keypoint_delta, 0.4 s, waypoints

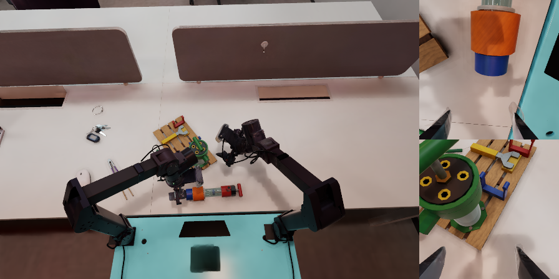R 42 846 424, -68 67 28, 41 4 91, 66. L -128 865 264, 2 100 -3, 17 -3 -99, 58. Camera 968, -1 88 48, 100 1 0

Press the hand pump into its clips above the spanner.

R512508528474463514479460521 L555502500505499501513501493
